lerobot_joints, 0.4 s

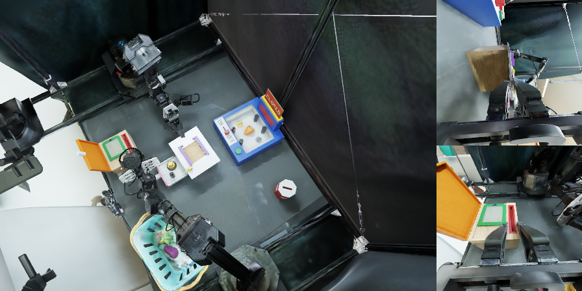R joints 21 32 10 44 -30 -33, -157 137 104, 0 94 -33, 100 0 0, 17. L joints 13 30 68 8 -100 -89, 43 97 95, 7 -100 0, 0 0 100, 4. Camera -33 -301 1193, 15 26 -95, 86 -50 0
{"right_j1.pos": 20.6, "right_j2.pos": 31.9, "right_j3.pos": 10.2, "right_j4.pos": 44.4, "right_j5.pos": -29.8, "right_j6.pos": -33.4, "right_grip.pos": 29, "left_j1.pos": 13.1, "left_j2.pos": 30.2, "left_j3.pos": 68.5, "left_j4.pos": 8.3, "left_j5.pos": -99.8, "left_j6.pos": -88.6, "left_grip.pos": 7}

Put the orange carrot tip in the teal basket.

{"right_j1.pos": 20.6, "right_j2.pos": 31.9, "right_j3.pos": 10.2, "right_j4.pos": 44.4, "right_j5.pos": -29.8, "right_j6.pos": -33.4, "right_grip.pos": 30, "left_j1.pos": 13.1, "left_j2.pos": 30.2, "left_j3.pos": 68.5, "left_j4.pos": 8.3, "left_j5.pos": -100.0, "left_j6.pos": -88.6, "left_grip.pos": 44}
